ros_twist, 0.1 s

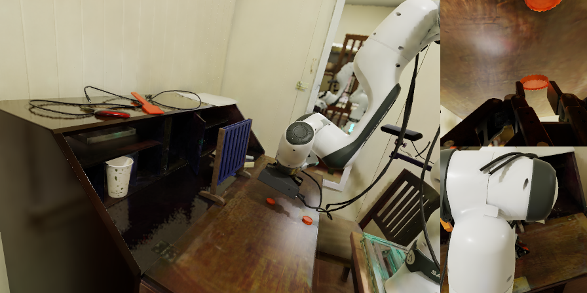R 392 -274 43, 8 -67 -74, 99 -6 16, 30. Camera 344 588 430, 33 -89 -33, -90 -39 16

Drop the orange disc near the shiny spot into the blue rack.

twist: {linear: {x: 0.031, y: 0.002, z: 0.109}, angular: {x: 0.33, y: -0.55, z: -0.37}}
gripper: {position: 0.000}
